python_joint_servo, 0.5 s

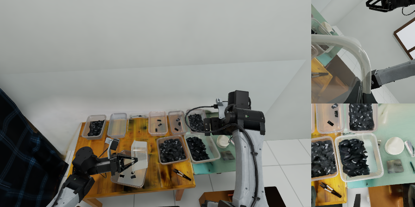R joints -14 78 99 -83 -5 -10, 281 -316 314, 48 -2 -88, -3 -100 0, 98. L joints -21 50 25 18 60 -45, 186 38 257, 15 -99 -6, -60 -15 78, 2. Camera -88 -58 887, 68 0 -74, -4 -100 -3
right.servo_j([-0.237, 1.357, 1.729, -1.449, -0.096, -0.179])
right.gripper.move(0.098)
left.servo_j([-0.366, 0.876, 0.439, 0.308, 1.045, -0.789])
left.gripper.move(0.002)

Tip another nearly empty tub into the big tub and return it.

left.servo_j([-0.453, 1.115, 0.860, -0.528, 0.993, -0.014])
left.gripper.move(0.000)
